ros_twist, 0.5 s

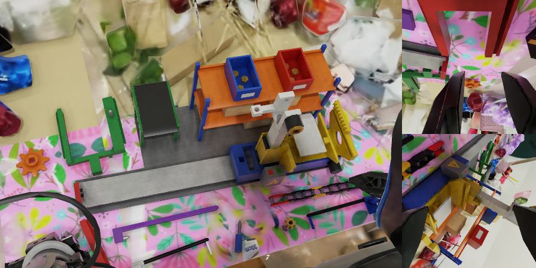R 161 -147 119, 50 75 -44, -9 55 83, 80. L 200 285 68, 50 6 -87, -20 98 -5, 34. Camera 20 194 715, 40 -21 -89, -28 -95 10

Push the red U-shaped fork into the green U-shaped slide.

right_twist: {linear: {x: 0.000, y: 0.000, z: 0.000}, angular: {x: 0.00, y: 0.00, z: 0.00}}
right_gripper: {position: 0.081}
left_twist: {linear: {x: -0.001, y: 0.000, z: -0.001}, angular: {x: 0.01, y: 0.00, z: 0.00}}
left_gripper: {position: 0.036}
